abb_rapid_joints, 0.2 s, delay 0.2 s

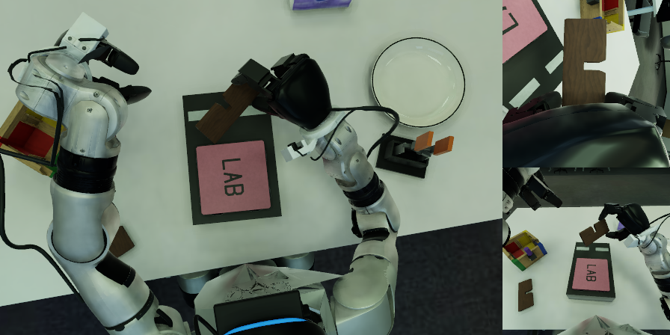R joints -32 -31 12 -18 -32 4 11, 346 -35 191, 31 74 -59, 42 45 79, 50, tips -31 55 130, -31 111 124, -56 44 53. L joints -110 40 -73 48 1 71 -77, 362 112 261, -9 -76 -64, 85 28 -44, 45, tips 26 57 123, 31 114 125, 53 41 49. Camera 154 -9 780, 12 -2 -99, -16 -99 0
T_ROB_R: MoveAbsJ [-31.7,-30.8,12.4,-18.1,-32.1,3.9,11.2], vmax, fine, tool0;
T_ROB_R: g_MoveTo 50.2;
T_ROB_R: Set_thumb [-31.3,54.5,130.0];
T_ROB_R: Set_index [-31.2,111.3,124.2];
T_ROB_R: Set_middle [-56.1,43.9,53.1];
T_ROB_L: MoveAbsJ [-110.0,40.2,-72.9,47.6,0.9,71.2,-76.9], vmax, fine, tool0;
T_ROB_L: g_MoveTo 44.7;
T_ROB_L: Set_thumb [26.0,57.0,122.9];
T_ROB_L: Set_index [31.2,113.8,125.1];
T_ROB_L: Set_middle [52.7,40.5,48.8];

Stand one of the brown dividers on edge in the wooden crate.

T_ROB_R: MoveAbsJ [-48.3,-26.4,20.2,-9.3,-42.4,6.0,9.8], vmax, fine, tool0;
T_ROB_R: g_MoveTo 37.2;
T_ROB_R: Set_index [-31.3,111.7,124.2];
T_ROB_L: MoveAbsJ [-112.7,35.5,-78.6,57.1,2.7,67.7,-81.8], vmax, fine, tool0;
T_ROB_L: g_MoveTo 40.7;
T_ROB_L: Set_thumb [26.3,56.2,123.0];
T_ROB_L: Set_index [31.4,114.5,125.1];
